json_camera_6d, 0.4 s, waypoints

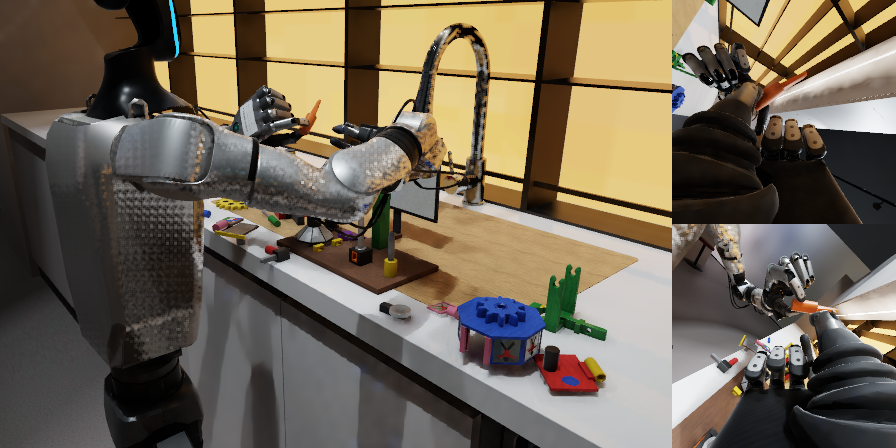R -1 -138 879, -79 -58 21, 8 -43 -90, 23, tips -5 -77 141, -4 -115 143, 3 -82 91, 19 -84 92, 32 -91 85. L -47 -151 882, 98 12 13, 17 -43 -89, 14, tips -1 88 136, -1 118 138, 6 89 85, 19 95 84, 32 100 78. Camera 378, 0 -94 -33
{"right": {"position": [-0.001, -0.138, 0.879], "rotation": [-0.614, 0.691, -0.382, 0.079, -0.428, -0.900], "gripper": 0.023, "thumb": [-0.005, -0.077, 0.141], "index": [-0.004, -0.115, 0.143], "middle": [0.003, -0.082, 0.091], "ring": [0.019, -0.084, 0.092], "little": [0.032, -0.091, 0.085]}, "left": {"position": [-0.047, -0.151, 0.882], "rotation": [0.052, -0.896, 0.442, 0.174, -0.427, -0.887], "gripper": 0.014, "thumb": [-0.001, 0.088, 0.136], "index": [-0.001, 0.118, 0.138], "middle": [0.006, 0.089, 0.085], "ring": [0.019, 0.095, 0.084], "little": [0.032, 0.100, 0.078]}}

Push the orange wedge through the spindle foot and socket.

{"right": {"position": [0.014, -0.140, 0.841], "rotation": [-0.599, 0.788, -0.140, -0.207, -0.321, -0.924], "gripper": 0.028, "thumb": [-0.005, -0.077, 0.141], "index": [-0.004, -0.115, 0.142], "middle": [0.003, -0.082, 0.091], "ring": [0.019, -0.084, 0.092], "little": [0.032, -0.091, 0.085]}, "left": {"position": [-0.052, -0.127, 0.875], "rotation": [0.122, -0.896, 0.426, 0.244, -0.389, -0.888], "gripper": 0.000, "thumb": [-0.001, 0.088, 0.136], "index": [-0.001, 0.118, 0.138], "middle": [0.006, 0.089, 0.085], "ring": [0.019, 0.095, 0.084], "little": [0.032, 0.100, 0.078]}}
